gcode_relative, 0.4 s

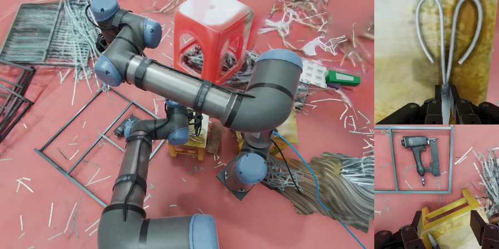R 592 -170 539, 0 0 -100, 23 -97 0, 60. L 343 -209 297, -7 -2 -100, -64 77 3, 12. Camera 73 19 1208, 29 -27 -92, -69 -72 0

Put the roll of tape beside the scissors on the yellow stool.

T1 G91 G1 X0.0 Y0.0 Z0.0 A0.0 B0.0 C0.0 S60.9
T2 G91 G1 X0.2 Y0.0 Z-0.4 A0.1 B0.1 C0.0 S32.0
